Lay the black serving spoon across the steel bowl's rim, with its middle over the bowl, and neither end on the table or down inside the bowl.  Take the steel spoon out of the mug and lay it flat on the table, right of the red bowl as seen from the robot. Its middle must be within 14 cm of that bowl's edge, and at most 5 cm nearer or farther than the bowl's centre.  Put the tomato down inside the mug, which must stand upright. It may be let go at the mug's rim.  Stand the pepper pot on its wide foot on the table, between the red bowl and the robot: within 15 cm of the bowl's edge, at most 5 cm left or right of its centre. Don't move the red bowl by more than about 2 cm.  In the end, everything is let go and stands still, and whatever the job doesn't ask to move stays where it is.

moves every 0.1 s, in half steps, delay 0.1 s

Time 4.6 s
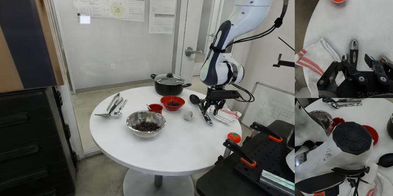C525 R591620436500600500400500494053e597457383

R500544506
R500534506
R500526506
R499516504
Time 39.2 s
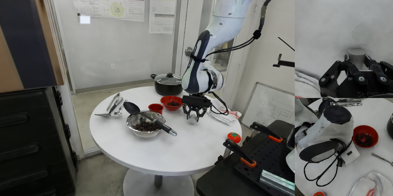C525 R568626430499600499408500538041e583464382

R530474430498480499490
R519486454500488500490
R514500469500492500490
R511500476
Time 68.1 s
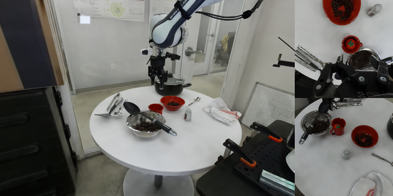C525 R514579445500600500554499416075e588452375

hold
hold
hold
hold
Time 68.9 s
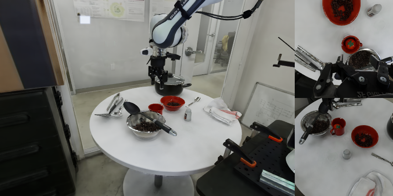C525 R514579445500600499554499416075e588452375

hold
hold
hold
hold
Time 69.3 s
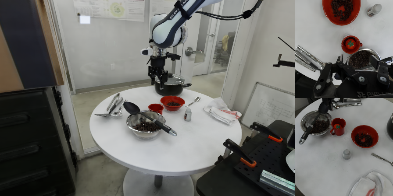C525 R514579445500600499554499416075e588452375

done
